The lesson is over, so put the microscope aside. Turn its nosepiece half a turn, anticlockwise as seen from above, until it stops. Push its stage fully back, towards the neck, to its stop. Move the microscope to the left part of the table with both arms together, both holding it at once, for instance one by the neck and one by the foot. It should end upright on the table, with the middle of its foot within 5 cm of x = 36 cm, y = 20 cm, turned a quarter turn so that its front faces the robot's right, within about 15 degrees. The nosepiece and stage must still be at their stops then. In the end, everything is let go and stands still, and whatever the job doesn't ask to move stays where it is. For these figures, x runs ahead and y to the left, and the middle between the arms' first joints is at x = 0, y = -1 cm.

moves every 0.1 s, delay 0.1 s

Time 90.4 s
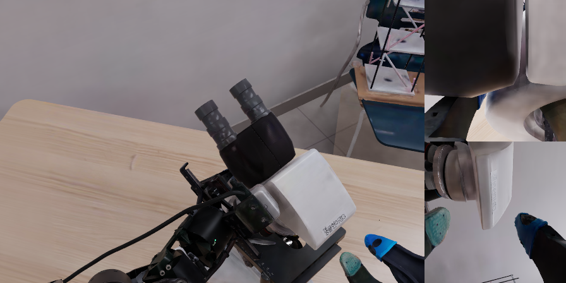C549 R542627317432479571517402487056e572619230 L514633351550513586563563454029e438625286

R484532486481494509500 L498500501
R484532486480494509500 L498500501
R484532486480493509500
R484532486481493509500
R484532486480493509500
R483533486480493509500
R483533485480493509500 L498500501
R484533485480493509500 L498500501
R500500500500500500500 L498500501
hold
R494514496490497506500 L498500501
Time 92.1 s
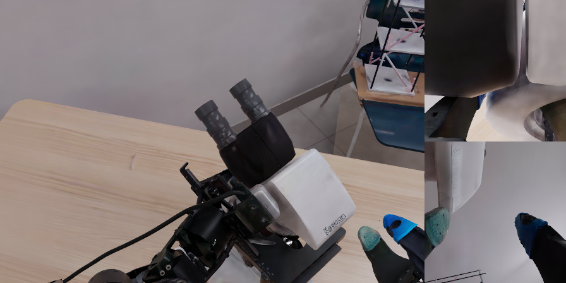C549 R546620320435473571509405472056e573619232 L514633350550513586563563454029e438625286

R474543489474491511500
R474542488475492511500 L498500501
R474542488475492511500
R474543487475491511500 L498500501
R474543487475491511500
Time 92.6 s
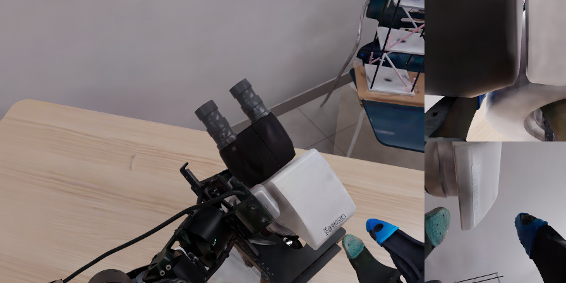C549 R542624320434477572514403481056e572619232 L514633350550513586563563454029e438625286

R472539492477492509500
R471535496479492508500
R470530498480492508500
R471531499480492507500
R470532498480492507500
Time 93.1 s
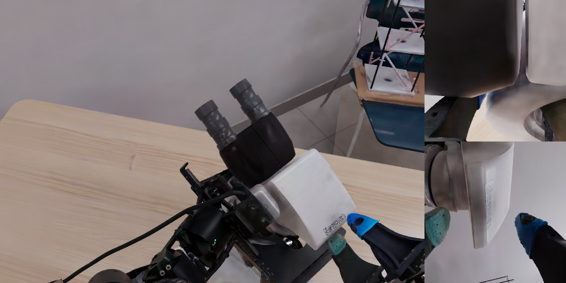C549 R537624324433479572514402485056e570621234 L514633350550513586563563454029e438625286

R470533498480492507500 L498500501
R473534493480492507500
R478535489480492507500 L498500501
R480536488480492507474
R479536488480492507474
